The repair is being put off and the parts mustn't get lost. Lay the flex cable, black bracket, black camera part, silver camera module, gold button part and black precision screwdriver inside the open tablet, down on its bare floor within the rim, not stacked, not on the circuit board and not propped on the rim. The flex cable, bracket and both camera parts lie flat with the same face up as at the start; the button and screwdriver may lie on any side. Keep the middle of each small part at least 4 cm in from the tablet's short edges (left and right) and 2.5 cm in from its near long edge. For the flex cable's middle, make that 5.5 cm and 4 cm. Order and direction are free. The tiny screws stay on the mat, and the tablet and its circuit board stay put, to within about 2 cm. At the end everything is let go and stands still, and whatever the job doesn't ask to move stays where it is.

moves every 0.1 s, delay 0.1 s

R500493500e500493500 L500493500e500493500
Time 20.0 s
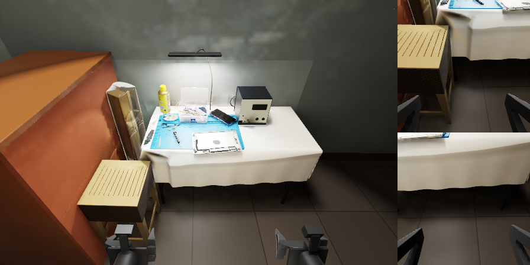C538 R573659324498536593600501502089e570647165 L453659324500535594600500500089e460647165 E500538

R501487500e500486500 L501484500e501486500
R501482500e500480500 L501478500e501480500
R501479500e500478500 L501476500e501478500
R500478500e499477500 L501476500e501477500
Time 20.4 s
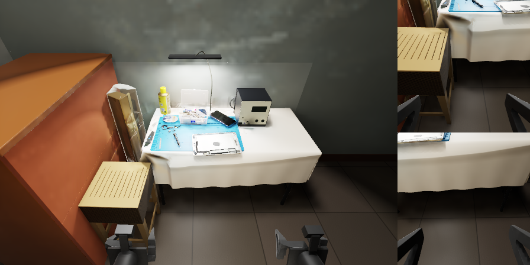C538 R574656327498536593600501502089e570644168 L453655327501535594600500499089e460644167 E500538

R500478500e499477500 L501476500e501477500
R500477500e500477500 L501477500e500477500
R500477500e500477500 L501477500e500477500
R501477500e500477500 L500477500e500477500
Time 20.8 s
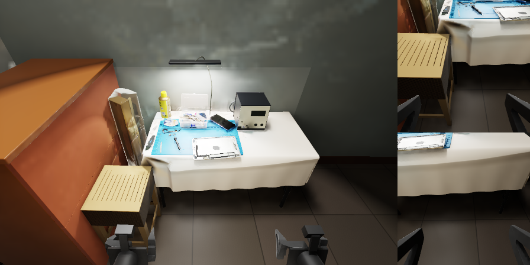C538 R574660326499536593600501501089e568649167 L454660327501535594600500498089e459649168 E500538

R501478500e500477500 L500477500e500477500
R500478500e500477500 L501477500e500477500
R500478500e500477500 L501477500e500477500
R500477500e499477500 L500478500e500477500
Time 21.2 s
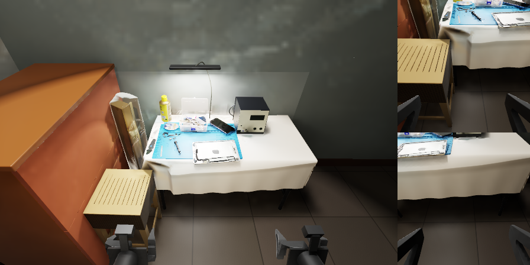C539 R577661325499536593600501501089e572649166 L457660326501535594600500498089e462649166 E500538

R500477500e499477500 L500477500e500477500
R501477500e500477500 L501477500e500477500
R501478500e500477500 L501477500e500478500
R500478500e500478500 L500478500e500478500
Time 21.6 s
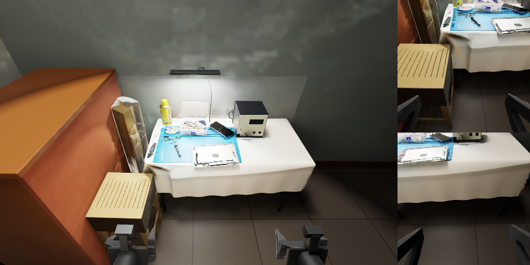C538 R573656325498536593600501502089e569645166 L453655325501535594600500499089e459644166 E500538

R500478500e500477500 L500478500e500478500
R500478500e500477500 L501478500e500477500
R501478500e500477500 L501477500e500477500
R500477500e499477500 L500477500e500477500
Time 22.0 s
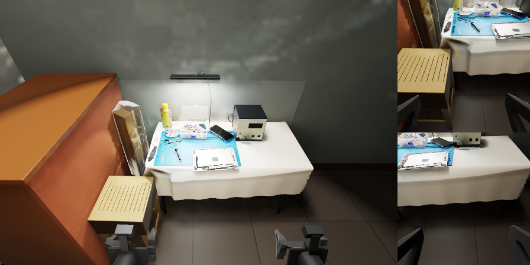C537 R573654327499536593600501501089e567643168 L453654328502535594600500498089e457643168 E500538

R500477500e500477500 L500477500e500477500
R500478500e500477500 L500477500e500477500
R500478500e500477500 L500477500e500477500
R500477500e499477500 L501477500e500477500
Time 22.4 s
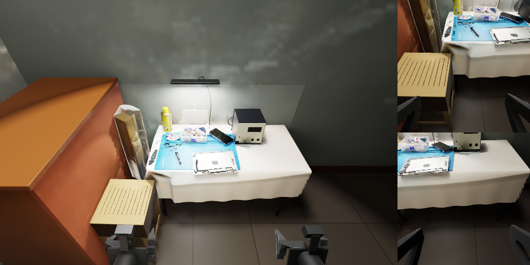C538 R575658326499536593600501501089e570647167 L455657327501535594600500498089e460646168 E500538

R500477500e499477500 L501477500e500477500
R501478500e500477500 L500477500e500478500
R501478500e500477500 L500477500e500478500
R500478500e500477500 L500477500e500478500
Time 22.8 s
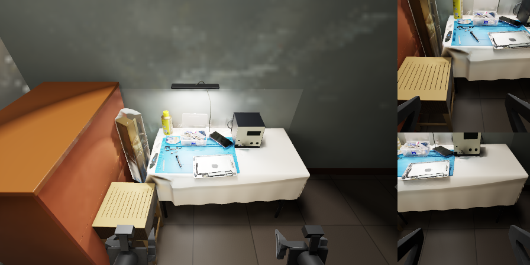C538 R571657324499536593600501501089e566646165 L451656325501535594600500498089e456645166 E500538

R500477500e500477500 L500478500e500477500
R501477500e500477500 L500478500e500477500
R500477500e500477500 L500477500e500477500
R500478500e500477500 L500477500e500477500
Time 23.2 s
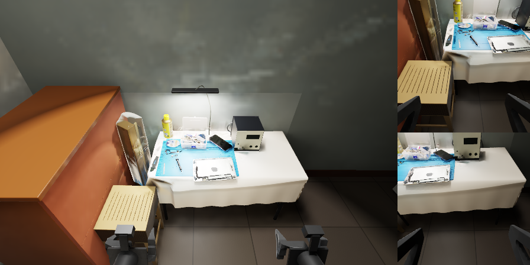C538 R574657324498536593600501501089e569646165 L454656325501535594600500499089e459645165 E500538

R501478500e500477500 L500477500e500477500
R500477500e499477500 L500477500e500478500
R500477500e499477500 L500477500e500478500
R500478500e500477500 L500478500e500478500
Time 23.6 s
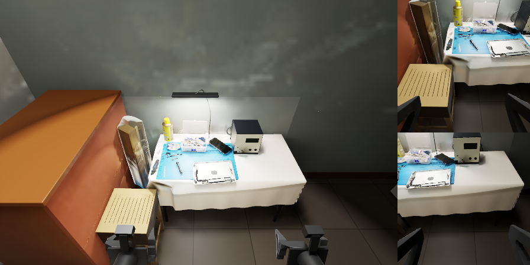C538 R572657321498536593600501502089e569645162 L452656321501535594600500499089e459645162 E500538

R501478500e500477500 L500477500e500477500
R501478500e500477500 L500477500e500477500
R500478500e500477500 L500477500e500477500
R500477500e500477500 L500477500e500477500
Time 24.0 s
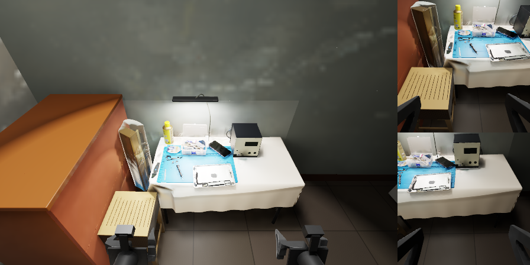C539 R574658323499536593600501501089e569647164 L454657324501535594600500498089e459646164 E500538

R500477500e499477500 L500477500e500477500
R500477500e499477500 L500477500e500477500
R501477500e500477500 L500477500e500478500
R501477500e500477500 L499477500e500478500
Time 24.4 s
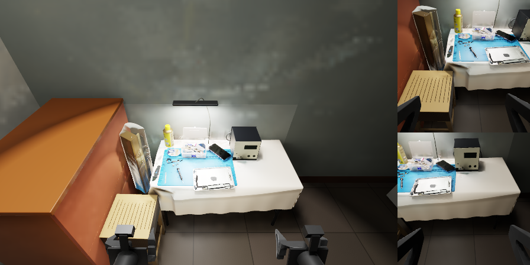C538 R575658323499536593600501501089e570646164 L455657324501535594600500498089e460646165 E500538

R500478500e500477500 L500478500e500478500
R500478500e500477500 L500478500e500477500
R501478500e500477500 L500477500e500477500
R500478500e500477500 L500477500e500477500
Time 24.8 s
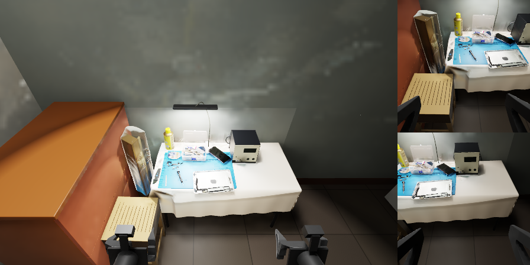C538 R576654321498536593600501501089e571642162 L456653322501535594600500499089e461642162 E500538

R500477500e500477500 L500477500e500477500
R500477500e500477500 L500478500e500478500
R500478500e499477500 L501477500e500478500
R500478500e499477500 L501477500e500478500
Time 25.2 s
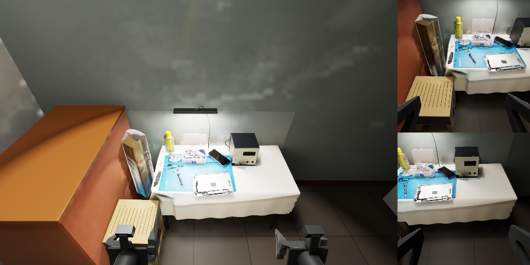C538 R575656325499536593600501500089e568645166 L454656327502535594600500498089e458645168 E500538

R500478500e500477500 L500477500e500477500
R501477500e500477500 L499477500e500477500
R500477500e500477500 L500477500e500477500
R500477500e500477500 L500477500e500477500
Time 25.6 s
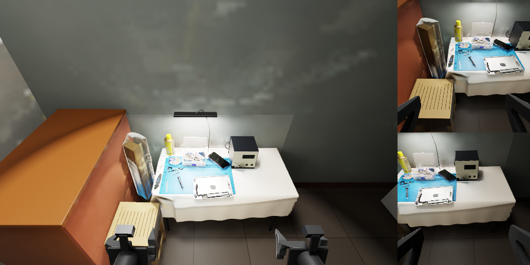C538 R575657324499536593600501501089e569646165 L454656324501535594600500498089e459646165 E500538

R500484500e500483500 L500483500e500483500
R500491500e499490500 L500491500e500490500
R500497500e499496500 L500496500e500496500
Re500498500 Le500498500
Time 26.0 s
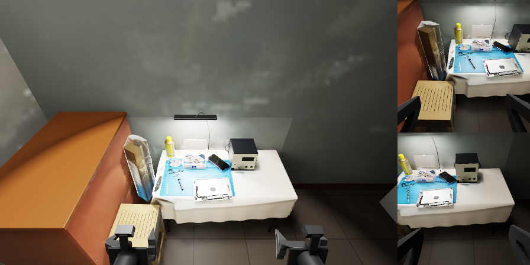C539 R575661325499536593600501501089e569650166 L454661325501535594600500498089e459650166 E500538

Re500498500 Le500498500
Re500498500 Le500498500
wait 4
B505500500
B510500500
B515500501
B518499500
B520499500
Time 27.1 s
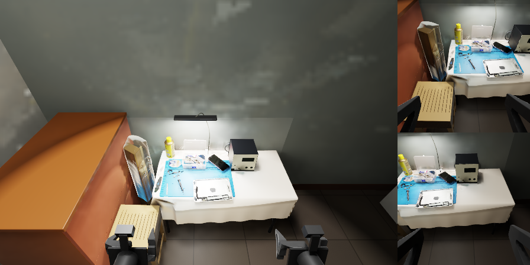C538 R577656322498536593600501502089e573644163 L457655322501535594600500499089e463644163 E500538

B520499500
B520499500
B520499500
B520499500
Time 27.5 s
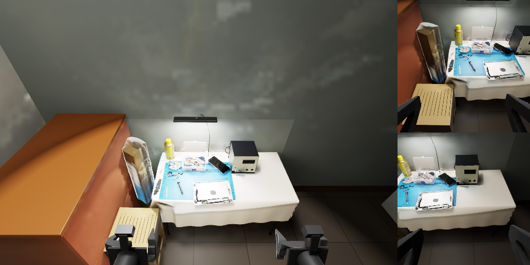C538 R575657328497536593600501502089e572646169 L455657328500535594600500500089e462646168 E500538

B520499500
B520499500
B520499500
B520498500
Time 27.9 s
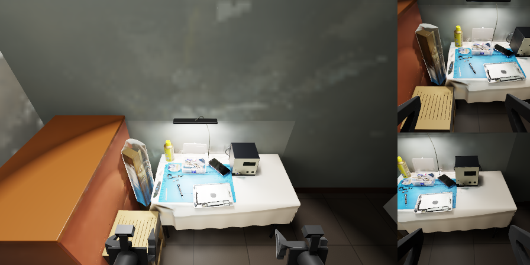C538 R570662327498536593600501502089e567650168 L450661326500535594600500499089e457650167 E500538

B520498500
B520498500
B520499500
B520499500
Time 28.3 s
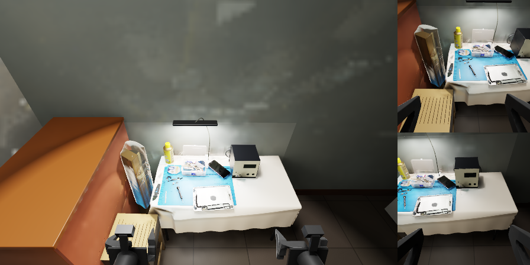C538 R574656325499536593600501501089e568644166 L454655326502535594600500498089e458644167 E500538

B520499500
B521499500
B521499500
B521498500
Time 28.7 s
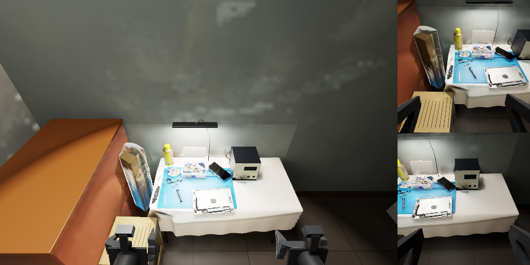C539 R573660327498536593600501501089e569649168 L453659327501535594600500499089e459648168 E500538

B520498500
B520498500
B520499500
B520499500
